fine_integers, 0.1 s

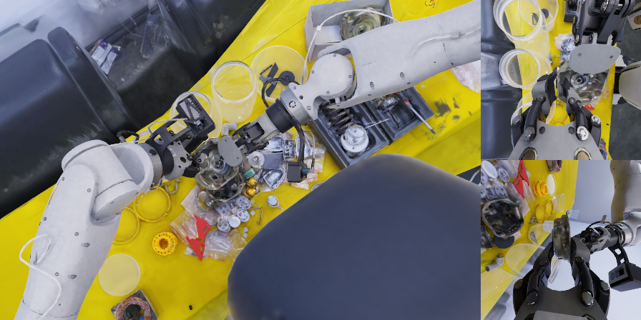R 334 -24 194, -1 94 -35, -2 35 93, 28. L 375 10 191, 0 -64 -77, -100 -6 5, 11. Camera 198 37 979, 15 -10 -98, -55 -84 0
33394,-2401,19361,-307,25828,17831,2824,37486,963,19052,18769,-17359,6348,1077

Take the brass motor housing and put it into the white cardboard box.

33387,-2410,19479,-357,25788,17858,0,37474,918,19012,18775,-17318,6262,2978
